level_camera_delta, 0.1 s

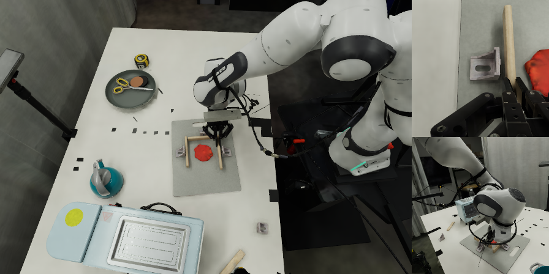R 53 887 455, 5 84 -54, -99 -1 -10, 10. Camera 930, 0 88 48, 100 0 0

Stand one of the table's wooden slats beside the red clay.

R501509507499500500490
